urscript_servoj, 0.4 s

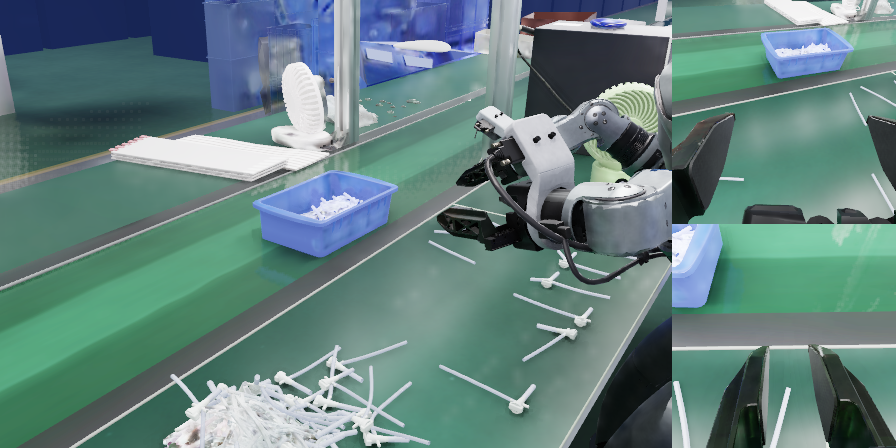R joints -29 4 10 -22 20 64 -28, 345 -66 59, 84 5 -54, 3 -100 -4, 23. L joints 11 18 78 -40 -22 50 -83, 157 285 163, 90 -35 -26, -35 -94 4, 82. Camera -124 890 420, 56 -73 -39, -79 -61 0
servoj([-0.5136, 0.0729, 0.1742, -0.3892, 0.3531, 1.1138, -0.4908]) # right
rq_move(184) # right
servoj([0.1862, 0.3166, 1.3646, -0.7024, -0.3843, 0.8741, -1.4531]) # left
rq_move(0) # left

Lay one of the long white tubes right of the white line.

servoj([-0.5423, 0.0836, 0.2015, -0.3661, 0.4374, 1.1291, -0.6090]) # right
rq_move(183) # right
